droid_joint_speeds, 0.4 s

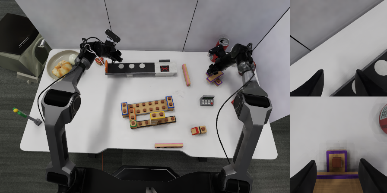R joints -8 141 -123 12 65 -47, 542 -328 56, 24 18 -95, 59 -81 0, 49. L joints -9 128 -109 -15 37 38, 577 178 129, 56 -25 -79, -56 -81 -15, 36. Camera 2 0 859, 42 3 -91, 4 -100 -1

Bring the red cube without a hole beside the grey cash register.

[0.00, 0.00, 0.00, 0.00, 0.00, 0.00, 0.50, 0.26, 0.10, -0.13, -0.23, 0.19, 0.27, 0.64]
